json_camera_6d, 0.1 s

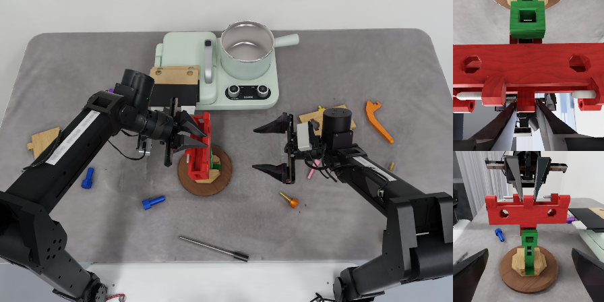R 76 -6 785, -99 2 16, 5 -90 43, 90. L -57 -25 758, 82 26 51, 1 -90 44, 18. Camera 873, 0 -42 -91
{"right": {"position": [0.076, -0.006, 0.785], "rotation": [-0.149, -0.431, -0.890, 0.049, -0.902, 0.429], "gripper": 0.090}, "left": {"position": [-0.057, -0.025, 0.758], "rotation": [-0.574, 0.359, 0.736, 0.008, -0.896, 0.443], "gripper": 0.018}}

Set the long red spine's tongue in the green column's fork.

{"right": {"position": [0.076, -0.005, 0.785], "rotation": [-0.149, -0.432, -0.890, 0.049, -0.902, 0.429], "gripper": 0.091}, "left": {"position": [-0.058, -0.023, 0.763], "rotation": [-0.574, 0.355, 0.738, 0.007, -0.899, 0.438], "gripper": 0.012}}
